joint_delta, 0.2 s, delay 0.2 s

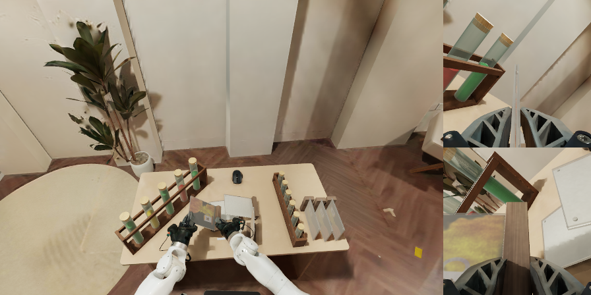R joints -68 -71 42 -92 84 3 -25, 536 63 122, 79 51 -34, 11 -66 -74, 23. L joints 99 -44 -71 -121 -77 -12 21, 495 190 230, 98 -19 -5, -11 -76 64, 7. Camera -59 8 1243, 71 3 -71, 3 -100 -2

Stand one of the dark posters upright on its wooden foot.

R461455540597613502701477 L383509583419612676738493
